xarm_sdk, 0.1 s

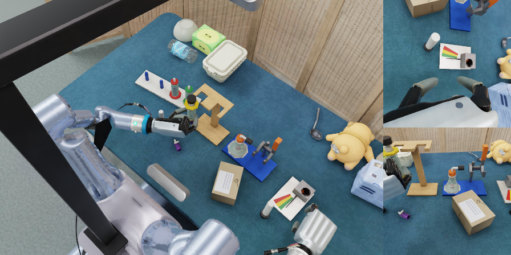R 329 -338 168, 35 36 -87, 93 -3 36, 34, tips 3 72 131, 5 128 139, -7 87 84, -25 86 81, -44 91 80. L 386 149 161, 100 1 1, 1 -100 0, 30, tips -1 68 136, 1 121 144, 11 83 87, 29 84 82, 48 90 80. Camera -112 -302 1196, 38 34 -86, 67 -74 0
right.set_servo_cartesian([329.2, -337.9, 167.6, 157.3, -20.3, 96.3])
right.set_gripper_position(290)
right.move_thumb(2.9, 71.8, 131.5)
right.move_index(5.1, 128.3, 139.2)
right.move_middle(-6.9, 86.9, 83.8)
right.move_ring(-25.1, 86.3, 80.7)
right.move_little(-44.3, 91.0, 80.2)
left.set_servo_cartesian([385.6, 148.5, 161.1, -5.3, -89.3, -174.1])
left.set_gripper_position(257)
left.move_thumb(-0.6, 67.8, 135.7)
left.move_index(1.0, 121.1, 143.7)
left.move_middle(11.1, 82.6, 86.8)
left.move_ring(29.0, 83.6, 82.3)
left.move_little(47.7, 89.6, 79.8)

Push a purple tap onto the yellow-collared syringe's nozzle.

right.set_servo_cartesian([329.4, -338.6, 168.6, 157.2, -20.3, 96.3])
right.set_gripper_position(341)
right.move_thumb(2.8, 72.6, 131.3)
right.move_index(5.1, 127.5, 139.0)
right.move_ring(-25.1, 86.3, 80.8)
left.set_servo_cartesian([390.8, 147.7, 160.9, -8.0, -89.3, -171.4])
left.set_gripper_position(0)
left.move_thumb(-0.6, 67.4, 135.9)
left.move_little(47.7, 89.6, 79.9)
